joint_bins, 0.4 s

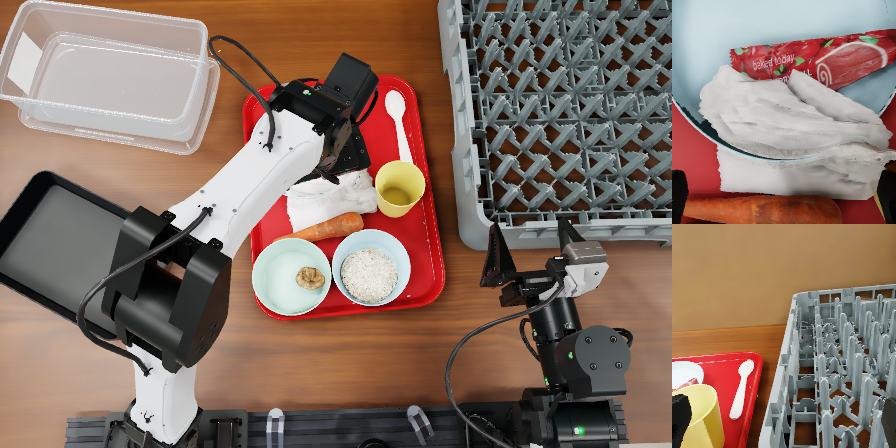R joints 0 1 1 -2 -6 7, 245 -231 193, 99 10 -6, 9 -99 -13, 92. L joints -31 117 96 -59 -9 -47, 379 45 105, 21 4 -98, 26 -97 1, 92. Camera 43 32 891, 30 -2 -95, -3 -100 1

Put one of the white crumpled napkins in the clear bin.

128 128 128 128 128 128 255 131 130 121 138 129 136 226
